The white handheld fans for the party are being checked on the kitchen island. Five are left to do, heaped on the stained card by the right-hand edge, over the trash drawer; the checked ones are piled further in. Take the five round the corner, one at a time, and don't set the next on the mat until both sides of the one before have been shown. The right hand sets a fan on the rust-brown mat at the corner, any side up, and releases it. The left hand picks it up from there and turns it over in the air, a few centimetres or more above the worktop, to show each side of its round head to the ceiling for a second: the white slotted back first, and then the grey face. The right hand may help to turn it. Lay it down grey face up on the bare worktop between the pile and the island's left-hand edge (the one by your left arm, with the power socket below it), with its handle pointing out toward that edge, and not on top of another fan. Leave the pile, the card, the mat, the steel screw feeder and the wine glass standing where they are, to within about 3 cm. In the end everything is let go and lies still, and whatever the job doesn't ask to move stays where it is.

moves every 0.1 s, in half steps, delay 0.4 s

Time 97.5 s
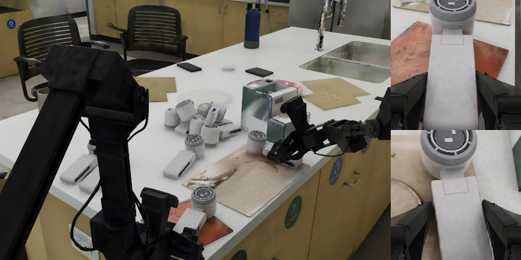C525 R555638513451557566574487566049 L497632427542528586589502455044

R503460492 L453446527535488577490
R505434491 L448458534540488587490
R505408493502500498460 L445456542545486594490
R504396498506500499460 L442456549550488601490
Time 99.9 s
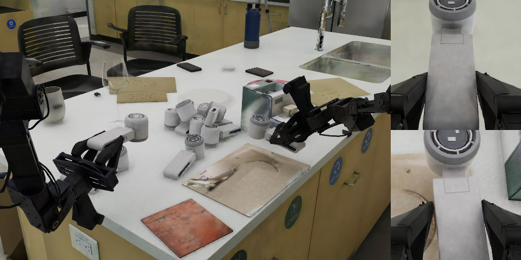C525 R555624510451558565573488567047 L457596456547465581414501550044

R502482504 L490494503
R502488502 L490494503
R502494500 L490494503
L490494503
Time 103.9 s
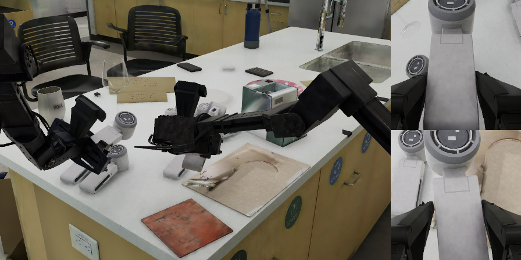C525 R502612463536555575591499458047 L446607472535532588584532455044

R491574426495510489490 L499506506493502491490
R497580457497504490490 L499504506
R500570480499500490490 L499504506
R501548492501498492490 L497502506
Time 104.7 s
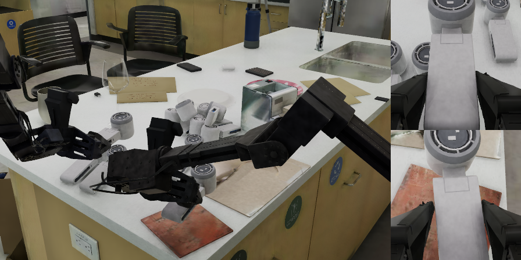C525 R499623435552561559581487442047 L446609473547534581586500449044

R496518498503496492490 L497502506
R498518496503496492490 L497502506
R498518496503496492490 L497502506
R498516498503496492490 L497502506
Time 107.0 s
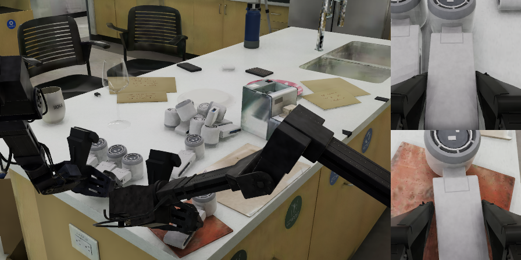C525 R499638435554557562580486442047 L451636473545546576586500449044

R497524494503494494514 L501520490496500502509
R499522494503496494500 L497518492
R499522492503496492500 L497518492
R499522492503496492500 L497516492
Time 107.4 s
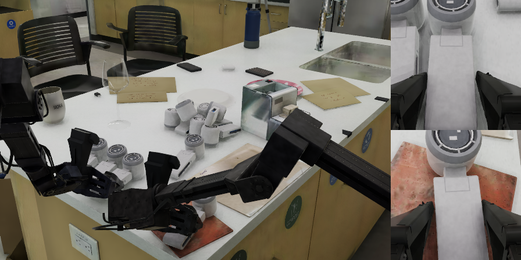C525 R499638435554556562581486443054 L451637473546545576585500448052

R499522494503496494500 L497516490
R495508489503496494500 L496504485
R492496485503496494500 L492490483
R488470478503496492500 L487464474
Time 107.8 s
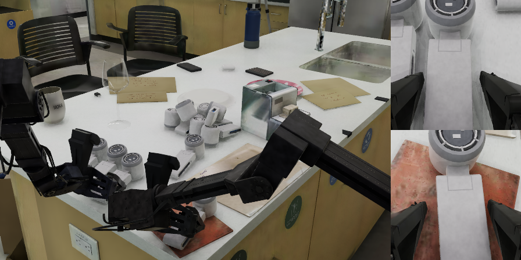C525 R498638435554556563581486443062 L452637473546545576586500448056

R483444476503496494500 L481428476
R497418490503500494500 L497402471504502498506
R516412502503506494500 L518400466504506497506
R551420528503514494500 L564418449507510491500
R581432550503520494500 L602432440508512483500
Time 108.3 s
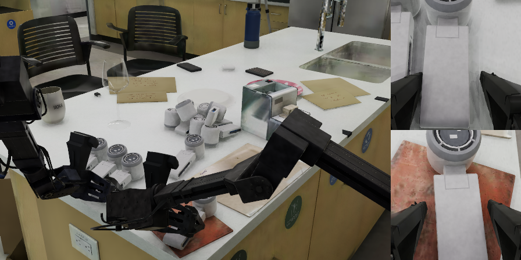C525 R498634433555556562580486442062 L450635469545548575586499449057

R618444573503526494500 L636450424511514479500
R638450579503530494500 L657456414513514477500
R650450576503532494500 L645460400514506482500
R655452567500532496500 L628462392516500484500
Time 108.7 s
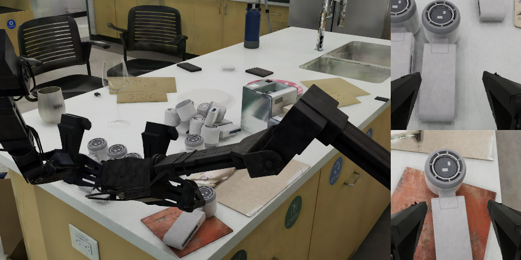C525 R502619436558556559576486437062 L455623461549544575585495448062

R657452555500532496500 L598468389515496490500
R658454547501532494500 L574474388515492496500
R649458534499528494500 L550494403512488503500
R640462525499526494500 L536512420509486507500
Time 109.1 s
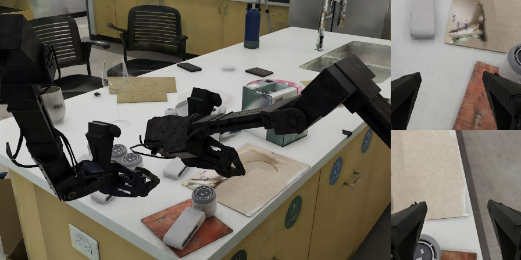C525 R528609450569556546562487422062 L480617446557532576582490443062

R621468514499522494500 L528530447507490509500
R602476508497520494500 L524546467505492509500
R568486502497512494500 L520550484501496506500
R544492499499508494500 L517544496
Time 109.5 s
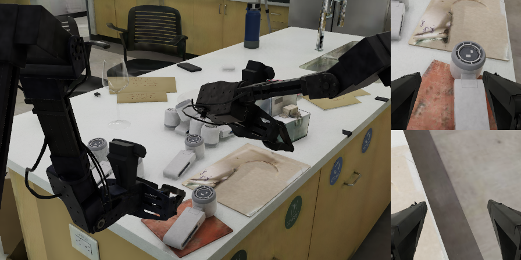C525 R554600458576557531545488412062 L490616430551525582586495448062

R520502498499502494500 L512526499
R508506499497498494500 L511514495
R504508500497498494500 L509508489
R504508500499498494500 L509506489
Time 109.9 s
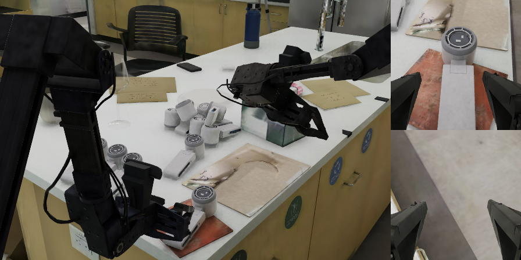C525 R568595459579557522535488407062 L493622428546525585588499452062

R504508500499498494500 L507508489
R504508500499498494500 L509508489
R504508500499498494500 L509506489
R504508500499498494500 L508506487
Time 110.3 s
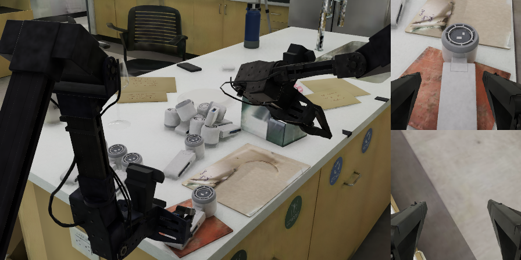C525 R569595459579557522535487407062 L493623429546525585588499453062

R504508502499498494500 L508506487
R504508502499498494500 L508506487
R502508502499498494500 L508506487
R502508502499498494500 L508506487
R502508502499498494500 L507506489
R502508502499498494500 L507506489
R502508502499498494500 L510512487498504504500
R502508502499498494500 L512518485498506504500
R502508502499498494500 L516526486496506503500
R502508500499498494500 L518534488496506503500
R502508500 L519536492498506504500
R502510498 L519538496498504504500
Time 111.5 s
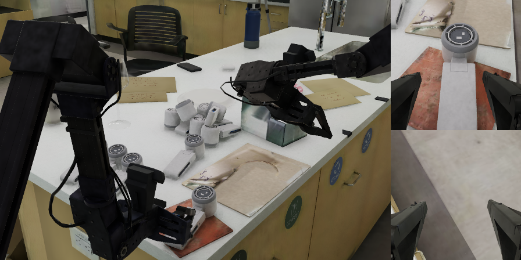C525 R569595459579557522535487407062 L493624429546525585588499452062

R500512498 L516538500
R500512498 L514536504
R500512498 L512534501
R500512498 L512532501
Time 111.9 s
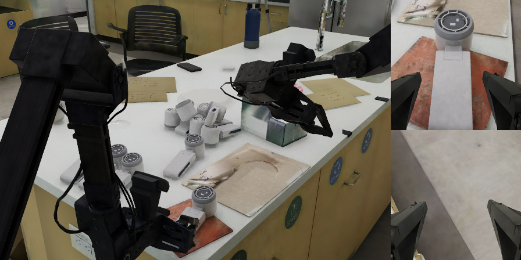C525 R569594459580556523535488407062 L495630428547528584587500451062

R500512498 L512524499
R500510498 L510520497
R500508498 L510510497
R500506498 L509506493
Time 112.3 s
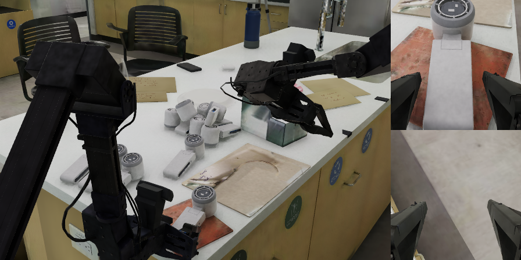C525 R569594459580556523535487407062 L496635430547528584587500451062

R500504500 L507504493500504502460
L507504493500504502460
L507504493500504500460
L507504493500504500460
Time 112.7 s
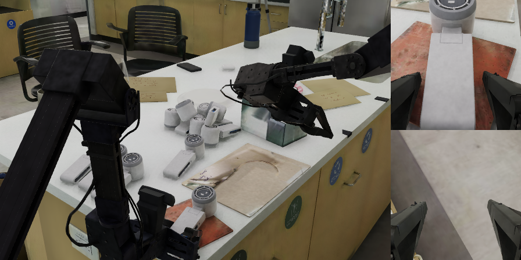C525 R570595459580555522535487407062 L497637431547528584587500451062

L509502493500504500460
L507502491500504502460
L505488489
L502474486
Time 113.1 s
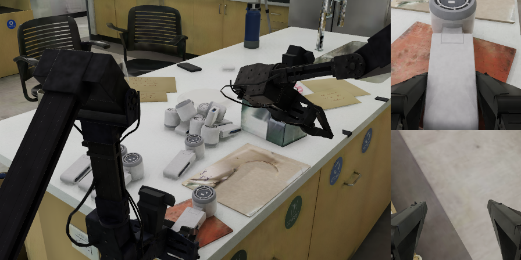C525 R570595459580555522535486407062 L497637431547528584587500451044

L496442485503502506490
L490414487509500513490
L481398492519498528490
L472396495523496543490
L470416500531494560490
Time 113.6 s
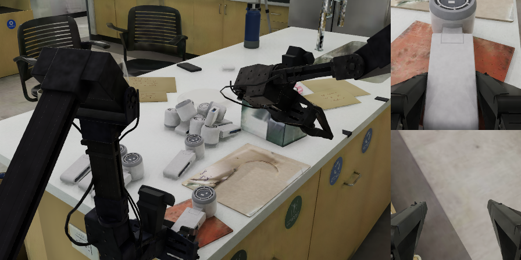C525 R570596459580555522535486407062 L496635429547529583587501451044

L469434508536492571490
L464452516542490584490
L461458524547490592490
L454460529554488601490
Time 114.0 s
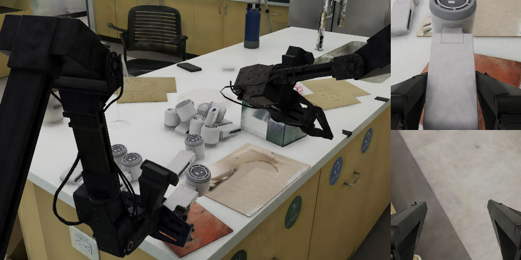C525 R570596459580555522535486407062 L490619430537528589584531456044

L452462535558488608490
L451464536559490612490
L449462538559492612490
L445462540561494610490
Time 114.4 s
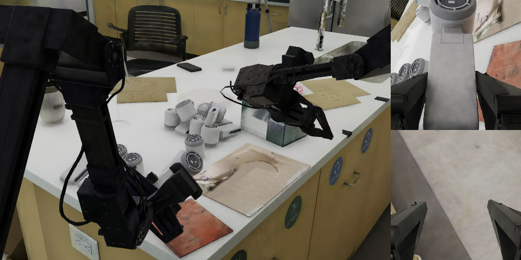C525 R570596459580555522535486407062 L483612434518516597549584477044

L445462540561496610490
L452464535558500606490
L456464533554502601490
L462468528549504593490
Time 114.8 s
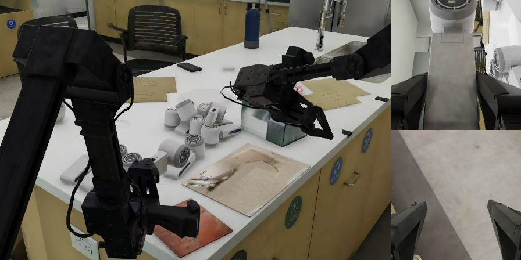C525 R570596459580555522535486407062 L474605441511489599477596513044

L467472524544506586490
L478476519538508573490
L482480518531508562490
L490486513521508543490
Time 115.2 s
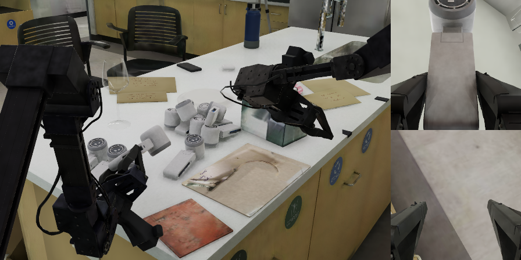C525 R570596459580555522535486407062 L465599448525468591424551539044

L495490507515506530490
L500492502510504515490
L504496500505502507490
L504498498
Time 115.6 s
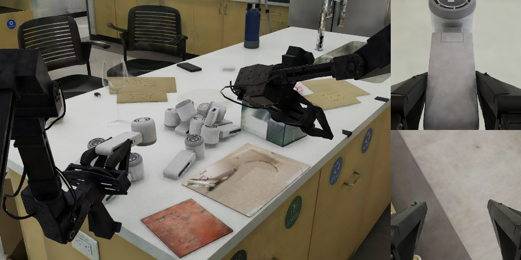C525 R570596459580555522535486407062 L460596452542465584412509548044

L502496498
L502496498
L502496498
L502496498
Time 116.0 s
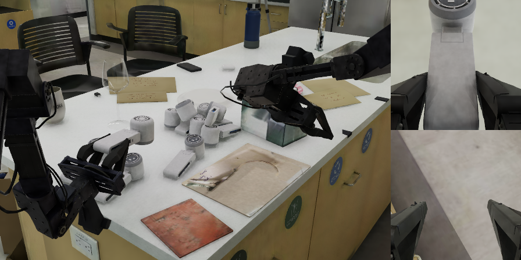C525 R570596459580555522535486407062 L460596452545465582413501549044

L502496500
L500496500
L500496500
L500496500
L500496500
L500496500
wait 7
L500498500497500494490
L500500502492500485490
L502504504482500468490
L503508504473500453490
L508512503463500435490
L507512505457498424490
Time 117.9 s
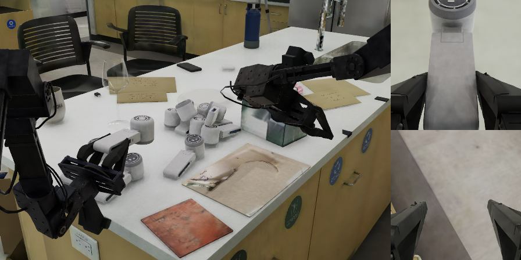C525 R570596459580555522535486407062 L460596453545464582413503549044

L507510507452498414490
L503510508447496405490
L503512508442498396490
L501516508439498390490
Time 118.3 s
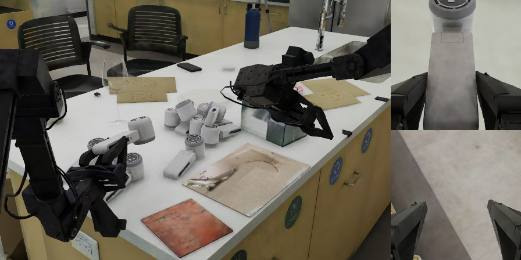C525 R570596459580555522535486407062 L459598454531468590422545543044

L503520506437498386490
L503520506435500386490
L505520505435502386490
L505520505437504388490
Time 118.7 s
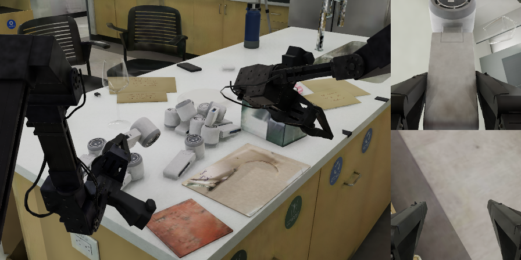C525 R570596459580555522535486407062 L460601456515487598469594517044

L502520504438504394490
L499514508441504400490
L499506510448504411490
L499504508453506422490
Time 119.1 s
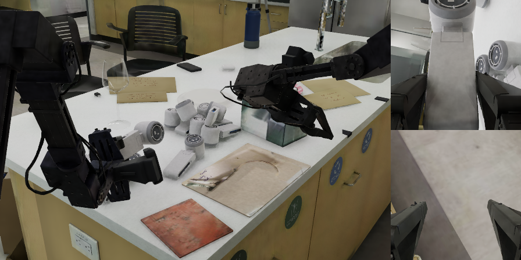C525 R570596459580555522535486407062 L462605457518517597541588477044

L501502508463506435490
L501500508470506444490
L503508504478506461490
L502514500483504474490
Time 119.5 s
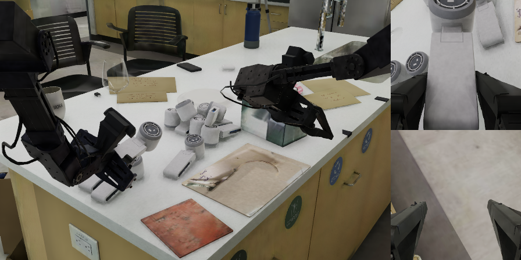C525 R570596459580555522535486407062 L462609458536534587581535453044

L500510500491502487490
L500510502497502496490
L498508504
L498506504
